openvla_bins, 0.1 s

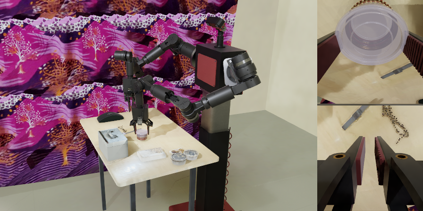R -181 26 2091, 0 94 35, -100 -3 8, 12. L -103 169 1963, 3 77 64, -100 -3 9, 72. Camera 880, 0 -94 -34

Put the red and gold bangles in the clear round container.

128 128 128 128 128 128 41 128 129 128 128 128 128 204
